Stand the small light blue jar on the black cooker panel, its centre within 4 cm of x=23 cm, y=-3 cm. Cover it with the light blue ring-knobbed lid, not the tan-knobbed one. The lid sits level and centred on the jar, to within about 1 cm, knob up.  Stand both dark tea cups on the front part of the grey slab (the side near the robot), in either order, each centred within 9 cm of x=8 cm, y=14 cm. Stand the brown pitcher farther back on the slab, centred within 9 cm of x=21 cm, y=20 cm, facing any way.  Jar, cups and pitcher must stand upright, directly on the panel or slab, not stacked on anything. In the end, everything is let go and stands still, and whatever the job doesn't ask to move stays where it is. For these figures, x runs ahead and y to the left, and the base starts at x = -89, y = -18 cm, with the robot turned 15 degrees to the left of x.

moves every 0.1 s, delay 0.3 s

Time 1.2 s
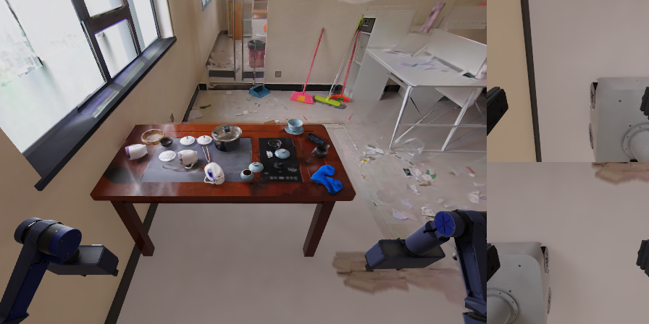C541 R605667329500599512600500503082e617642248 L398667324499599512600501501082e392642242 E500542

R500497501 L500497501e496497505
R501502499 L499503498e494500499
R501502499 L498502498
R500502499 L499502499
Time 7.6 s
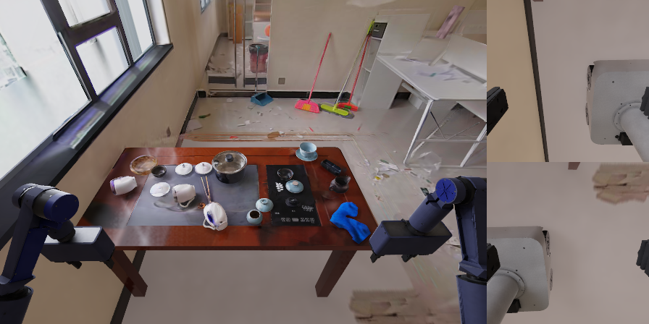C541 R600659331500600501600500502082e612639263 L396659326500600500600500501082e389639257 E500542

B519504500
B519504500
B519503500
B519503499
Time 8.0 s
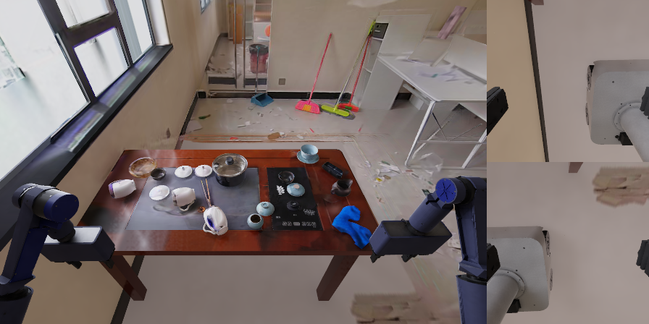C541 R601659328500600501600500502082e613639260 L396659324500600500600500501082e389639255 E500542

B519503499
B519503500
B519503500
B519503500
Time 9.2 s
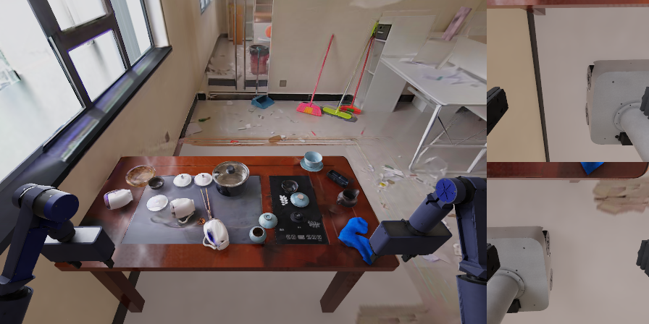C541 R601659329500600501600500503082e614640261 L397660323500600500600500502082e390640254 E500542

B519503500
B519503500
B519503500
B519503500
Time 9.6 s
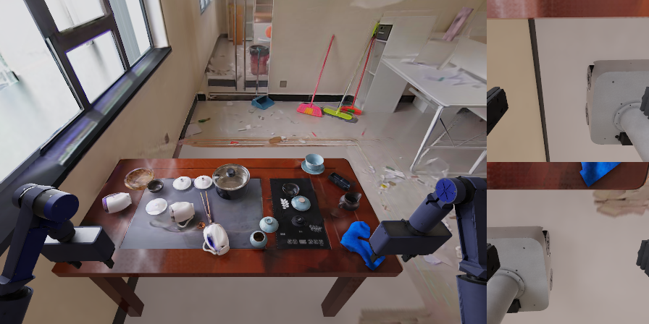C541 R599657328500600501600500502082e611637260 L395657323500600500600500501082e388637254 E500542

B519503500
B519503500
B519504500
B519504500
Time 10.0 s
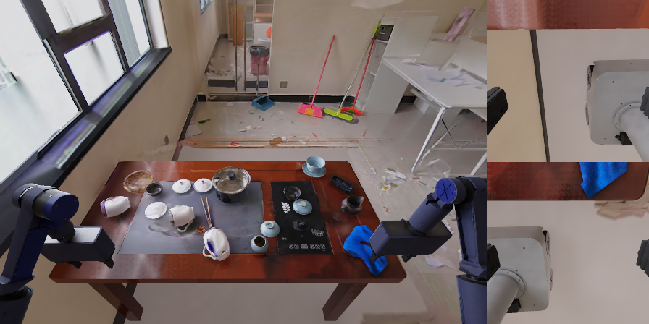C541 R598661325500600501600500502082e610642257 L393661319500600500600500501082e386641251 E500542

B519503499
B520503500
B520503500
B520503500
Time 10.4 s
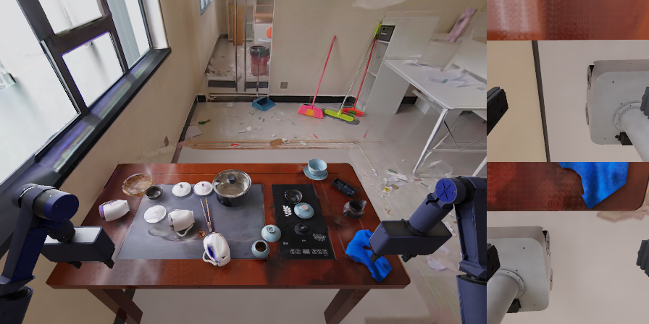C541 R604659326500600501600500502082e616640258 L399659322500600500600500501082e392639254 E500542

B519503500
B519503500
B519503499
B519503499
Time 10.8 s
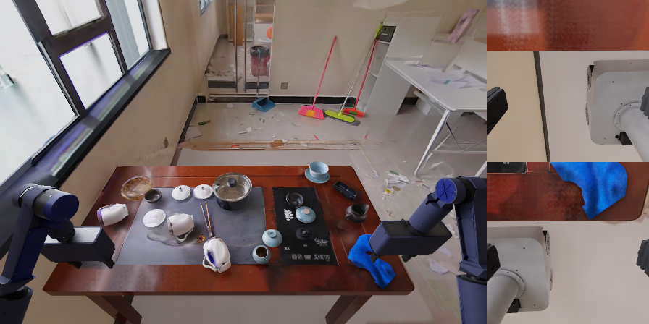C541 R601661327500600501600500501082e612642259 L397661325500600500600500500082e389642257 E500542

B519503500
B519503500
B519503500
B519503500
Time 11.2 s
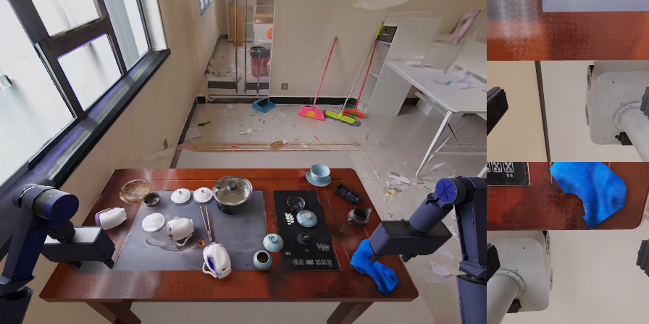C541 R604661330500600501600500502082e616641262 L400661326500600500600500501082e393641257 E500542

B519503500
B519503500
B519503499
B519503500
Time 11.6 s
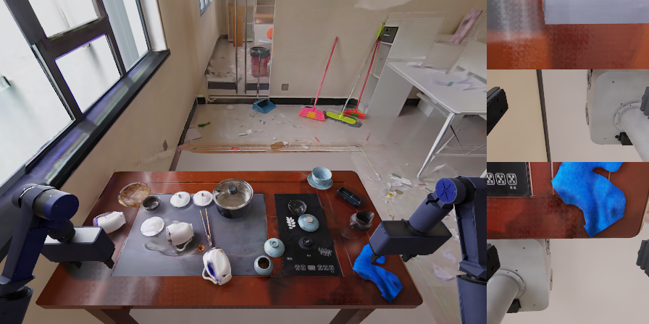C541 R602663328500600501600500501082e614643260 L398663325500600500600500500082e390643256 E500542

B519503500
B519503500
B520504500
B520504500
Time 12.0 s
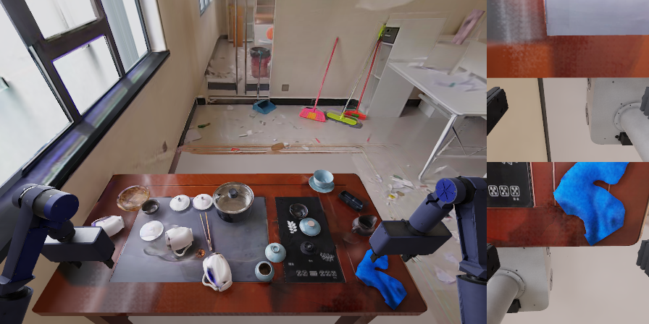C541 R601660328500600501600500502082e613641260 L396660323500600500600500501082e389640254 E500542

B520503500
B519503499
B519503500
B519503500
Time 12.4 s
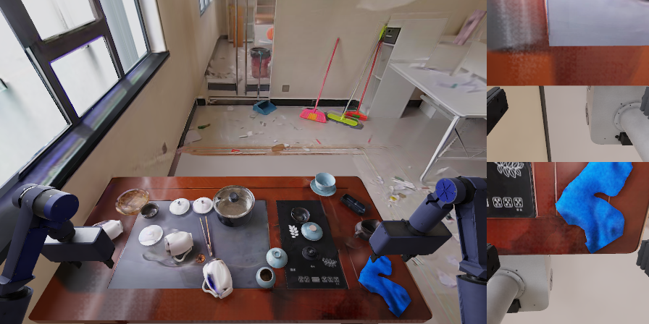C541 R599658329500600501600500502082e611638261 L395658324500600500600500501082e388638255 E500542

B519503500
B519503500
B519503500
B519503500
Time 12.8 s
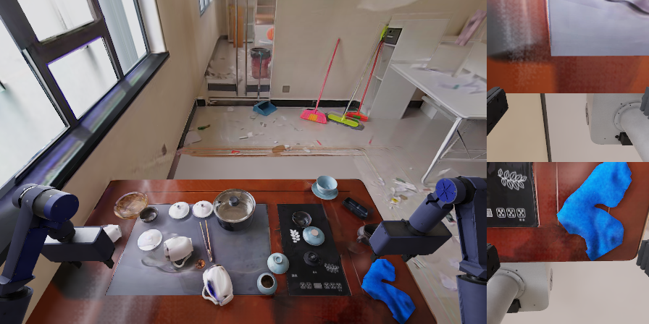C542 R601664329500600501600500502082e613644261 L396664323500600500600500501082e390644255 E500542

B519503500
B519503499
B519503499
B519503500
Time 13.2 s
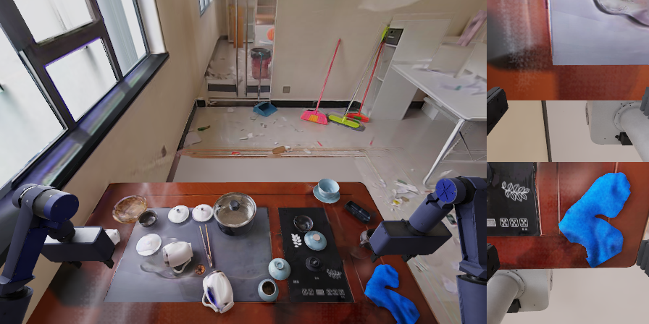C541 R602656331500600501600500502082e614637263 L397656326500600500600500501082e390636257 E500542

B520503500
B520503500
B519503500
B519503500
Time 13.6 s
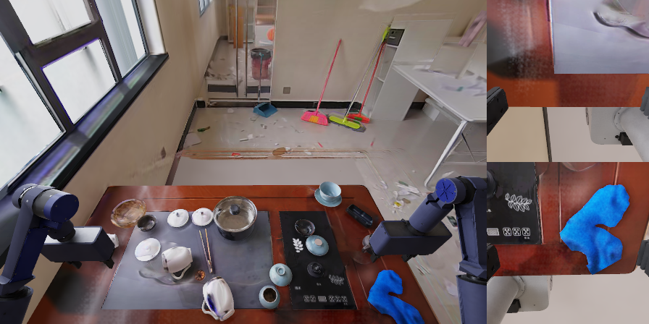C542 R602659326500600501600500502082e615640258 L398659321500600500600500501082e391640252 E500542

B519503500
B519503499
B519503499
B519504500
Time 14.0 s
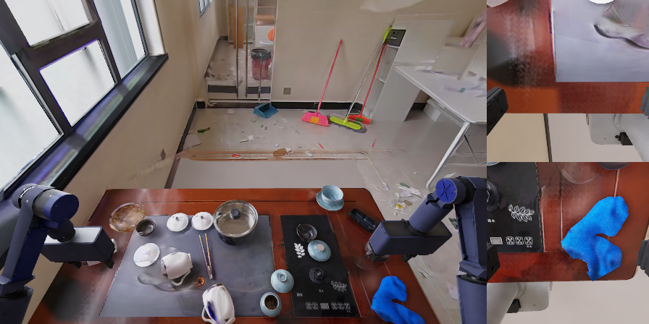C541 R605659330500600501600500502082e617640262 L400659326500600500600500501082e393639257 E500542

B519504500
B519503500
B519503500
B519503500
